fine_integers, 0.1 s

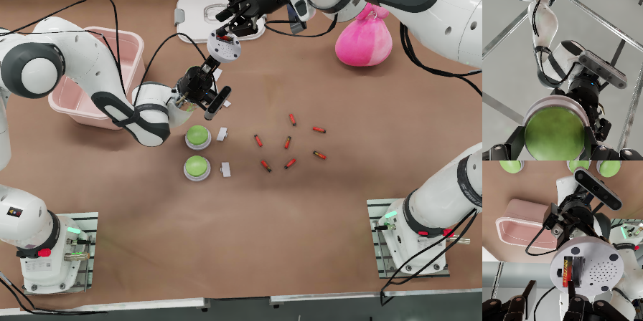R 383 -3 460, -3 80 -60, -100 -3 1, 36. L 344 4 411, 1 -50 87, 85 -46 -27, 67. Camera -272 -23 1195, 39 -1 -92, -5 -100 -1
38336,-254,46016,-16948,16525,8507,3608,34419,450,41113,2978,5576,-20734,6659

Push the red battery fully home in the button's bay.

38632,316,45026,-16740,16376,8505,3603,34419,450,41113,2997,5559,-20717,2750
